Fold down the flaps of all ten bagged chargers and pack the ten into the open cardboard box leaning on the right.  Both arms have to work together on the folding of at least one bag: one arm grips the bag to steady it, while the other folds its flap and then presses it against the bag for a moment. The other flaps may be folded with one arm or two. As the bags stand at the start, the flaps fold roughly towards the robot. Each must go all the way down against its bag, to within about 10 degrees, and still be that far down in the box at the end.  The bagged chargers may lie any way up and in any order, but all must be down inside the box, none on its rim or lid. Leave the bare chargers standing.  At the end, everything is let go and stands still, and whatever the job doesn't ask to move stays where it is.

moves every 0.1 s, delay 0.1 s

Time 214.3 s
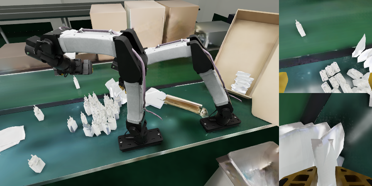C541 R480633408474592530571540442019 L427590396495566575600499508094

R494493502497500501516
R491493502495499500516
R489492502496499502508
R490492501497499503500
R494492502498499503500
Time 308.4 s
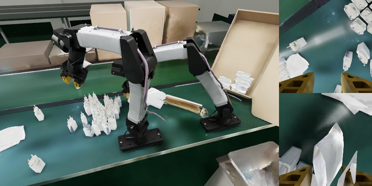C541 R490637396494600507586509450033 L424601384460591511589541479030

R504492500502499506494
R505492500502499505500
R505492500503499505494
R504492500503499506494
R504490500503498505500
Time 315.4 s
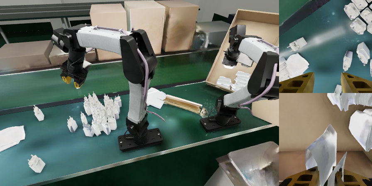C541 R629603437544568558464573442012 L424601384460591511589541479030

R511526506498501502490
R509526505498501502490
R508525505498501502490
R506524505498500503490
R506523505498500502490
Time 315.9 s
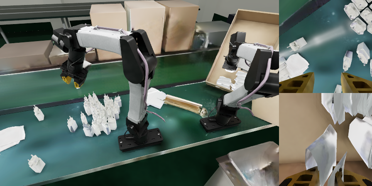C541 R634611439546568558462574444012 L424601384460591511589541479030

R504522504498499502490
R503520503498499502490
R503518503498499502490
R502513503498499502490
R501513502497499502490
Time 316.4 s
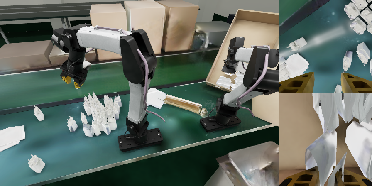C541 R635616440546568558461574445012 L424601384460591511589541479030

R502513503498499502490
R502515503
R502516502498499502490
R501513502498499502490
R501510501498499502490
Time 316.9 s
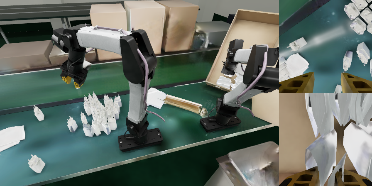C541 R636620441546568557461573444012 L424601384460591511589541479030

R501507501
R501506501
R500506501
R500506501
R500505501
R500503501
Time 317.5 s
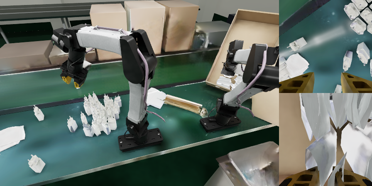C541 R636621441545569557461572443012 L424601384460591511589541479030

hold
hold
hold
hold
R500500500500500500514
R500499499500500500511
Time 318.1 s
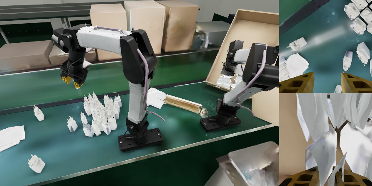C541 R636622442544570557460572443013 L424601384460591511589541479030

R496488492500500500508
R491476485
R491463484
R494451489507501498500
R496451492507501498528
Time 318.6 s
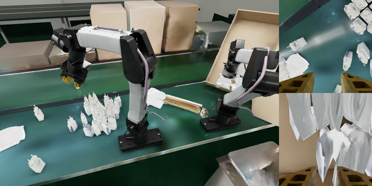C541 R634619435543574553459568439023 L424601384460591511589541479030

R496456491506501498528
R497460492506502498535
R498462491506502498522
R499464492505502498513
R500465492505501498500
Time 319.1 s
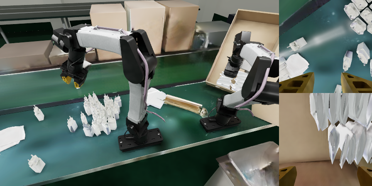C541 R632608430543573554459568439071 L424601384460591511589541479030

R501467492505501498500
R501468491505501498500
R501469492505501498500
R501470492505500499500
R500471492504500499500
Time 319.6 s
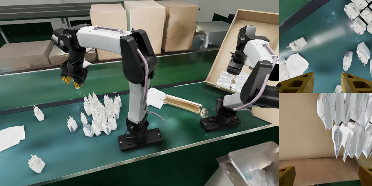C541 R632601426544572554459569441073 L424601384460591511589541479030

R500471491504499499500
R500471492504499499500
R500471491504499498500
R499476495504499498500
R499481497504499498500
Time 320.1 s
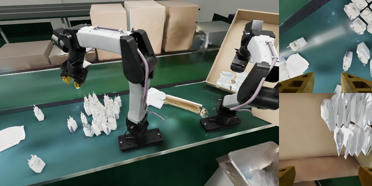C541 R633595422544572554459569441073 L424601384460591511589541479030

R499485499504499499500
R498486499503499499500
R498486499504499499500
R498486499504499499500
R499489499503499499500
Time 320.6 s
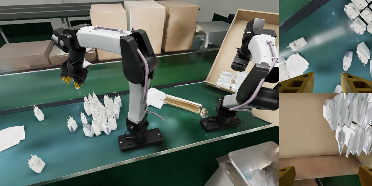C541 R633593422544571555460570442073 L424601384460591511589541479030

R499494500
R500498500
hold
hold
hold
